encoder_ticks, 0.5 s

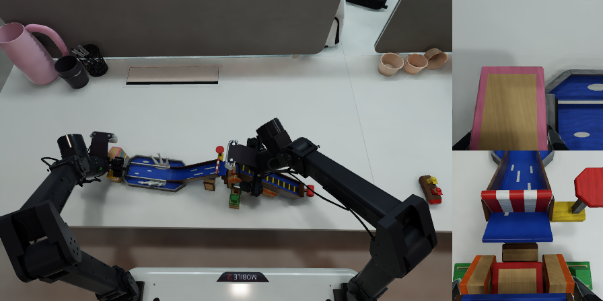R joints 34 102 77 -36 -26 -42, 318 1 117, 8 62 -78, 99 -14 0, 84. L joints 22 95 58 -24 16 27, 377 407 51, 49 -8 -87, -16 -99 1, 49. Camera 2 7 865, 46 4 -89, 1 -100 -4
2440,3204,2928,1636,1748,1574,84,2297,3133,2707,1780,2232,2357,49

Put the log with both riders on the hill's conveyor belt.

2400,3149,2983,1506,1734,1532,62,2330,3043,2735,1651,2246,2379,49
